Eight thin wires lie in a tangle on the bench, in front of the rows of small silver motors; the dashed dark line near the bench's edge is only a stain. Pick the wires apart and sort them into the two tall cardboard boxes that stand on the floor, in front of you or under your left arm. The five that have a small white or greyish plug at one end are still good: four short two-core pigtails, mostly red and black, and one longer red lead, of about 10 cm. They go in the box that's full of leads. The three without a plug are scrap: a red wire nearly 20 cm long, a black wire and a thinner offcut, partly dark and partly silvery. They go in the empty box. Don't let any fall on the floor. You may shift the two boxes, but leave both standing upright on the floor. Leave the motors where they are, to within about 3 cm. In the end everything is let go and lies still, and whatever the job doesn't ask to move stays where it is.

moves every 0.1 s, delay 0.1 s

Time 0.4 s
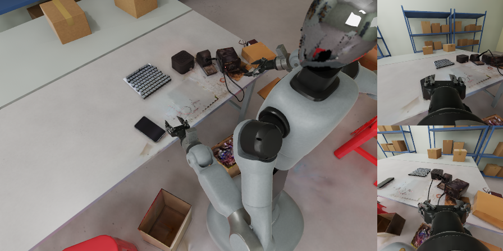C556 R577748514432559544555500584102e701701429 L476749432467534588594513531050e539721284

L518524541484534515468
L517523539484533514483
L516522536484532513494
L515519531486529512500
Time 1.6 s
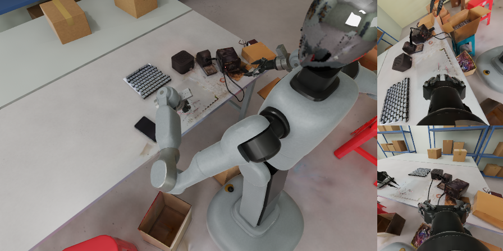C556 R577748514432559544555500584102e701701429 L500770467531583547534537413018e478714341

L511510517488523514500
L511510515488523515500
L511510515488523516500e494467563
L510509514488522517500e497462562
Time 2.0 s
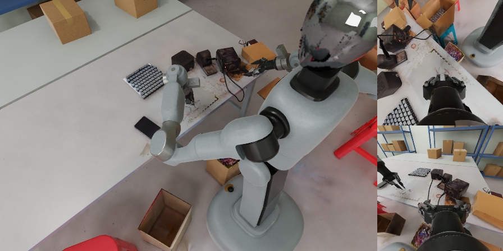C556 R577748514432559544555500584102e701701429 L506773473524594522494524403018e477707367

L506508512488522519500
L507508510489521517500
L507507509491519516500e514472547
L501504506494511511500e506472531
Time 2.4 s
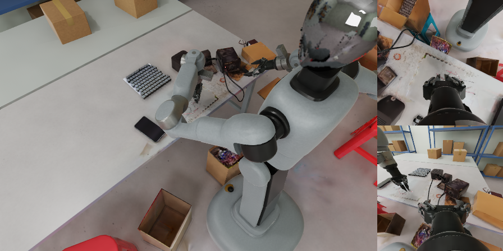C556 R577748514432559544555500584102e701701429 L511776478504600504461505408018e480696387

L497501504497506507500
L495502501499502503500
Le499494503
Le498494502
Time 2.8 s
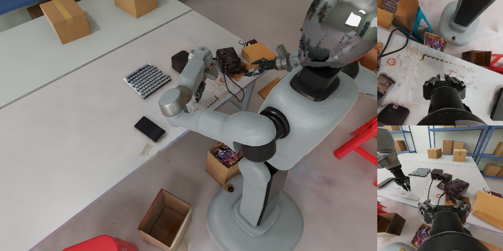C556 R577748514432559544555500584102e701701429 L511777479498600501456500410018e482690394

L498499500
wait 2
L500503498
L501505497
L502505497e496487503
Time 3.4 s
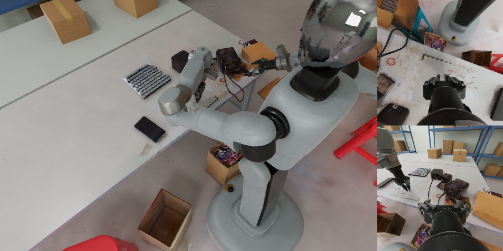C556 R577748514432559544555500584102e701701429 L510777478498600502456500410018e481688394

L503507497e496482505
L498505499
L499504498
L500504499
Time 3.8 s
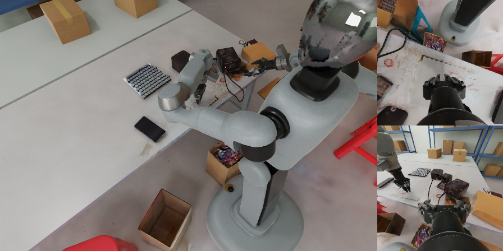C556 R577748514432559544555500584102e701701429 L511779478498600501456500410018e480684395

L500505499e499485506
L500506499e499482507
L498505500
L499507499
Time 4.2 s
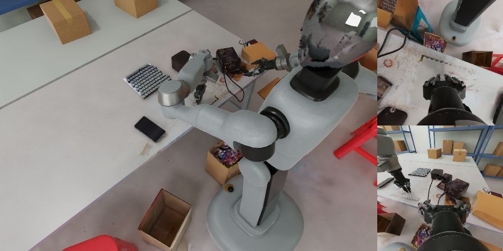C556 R577748514432559544555500584102e701701429 L511780478498600502456501410018e479681396

L500500500
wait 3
L500503500
L500505500
L500505500500500500482
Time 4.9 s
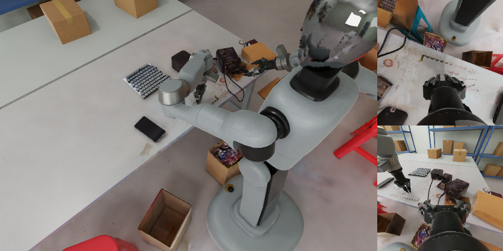C556 R577748514432559544555500584102e701701429 L511780478498600501456500410018e480680397

L500505499500500500482e499497500
L501504498500500500490e499497500
L501503498
L501503498
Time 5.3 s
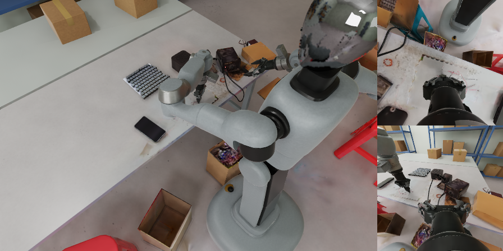C556 R577748514432559544555500584102e701701429 L511781479498600502456501410001e480679397

L501503498
L501497498
L501490498
L499473497
L496459498e489468496
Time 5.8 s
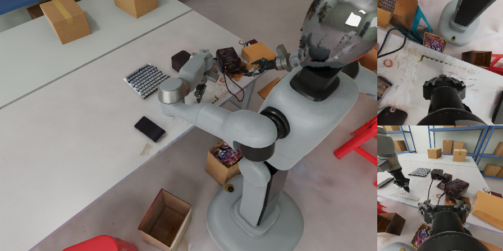C556 R577748514432559544555500584102e701701429 L511777477498600501456499410001e478676396

L492454496e486461493
L487455491
L491475492
L499491499
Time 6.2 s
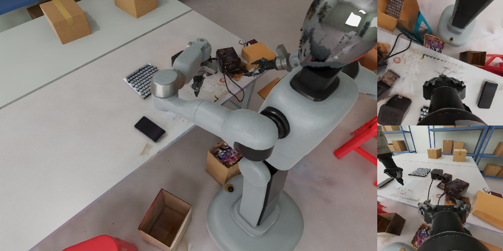C556 R577748514432559544555500584102e701701429 L506760475497600502457500410001e474666394

L504500499
L503500499
hold
hold
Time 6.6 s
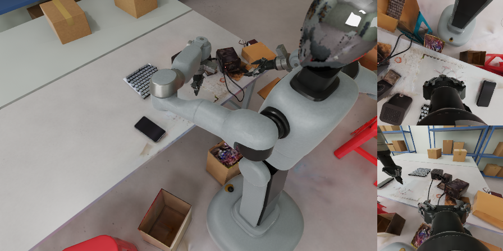C556 R577748514432559544555500584102e701701429 L507760475497600502456500410001e473665393

hold
hold
hold
hold
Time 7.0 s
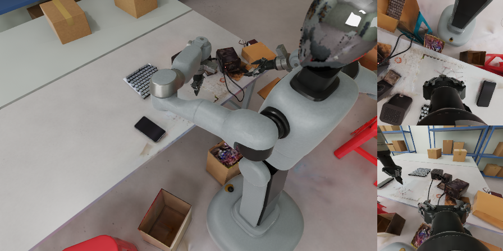C556 R577748514432559544555500584102e701701429 L507760475498600502456500410001e473665393

hold
hold
hold
hold
